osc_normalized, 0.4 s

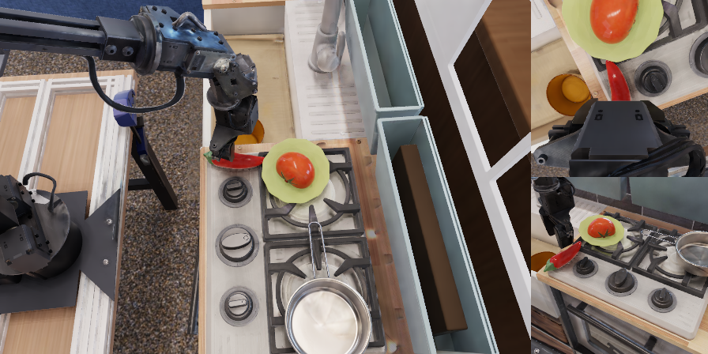R 245 114 67, 0 0 -100, -40 -92 0, 40. Camera 272 -171 515, 3 45 -89, 100 -7 0

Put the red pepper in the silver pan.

[-0.008, 0.004, -0.087, -0.007, 0.002, 0.060, -0.36]
